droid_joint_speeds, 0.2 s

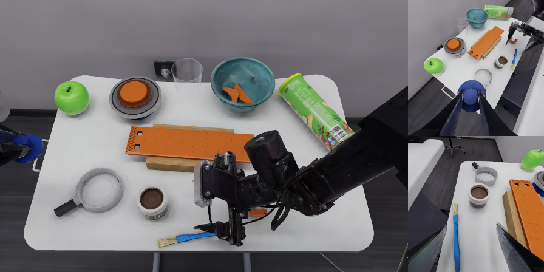R joints 37 107 30 28 -38 -42, 212 -13 69, 2 81 -59, 100 1 5, 87. L joints 23 72 49 -54 44 74, 266 288 208, 39 -58 -71, -82 -57 2, 26. Camera -33 -27 708, 53 1 -85, 0 -100 -1

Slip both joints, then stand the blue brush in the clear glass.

[-0.02, -0.25, 0.31, -1.30, 0.26, -0.66, 0.46, 0.00, 0.01, 0.00, 0.01, 0.00, 0.00, 1.00]
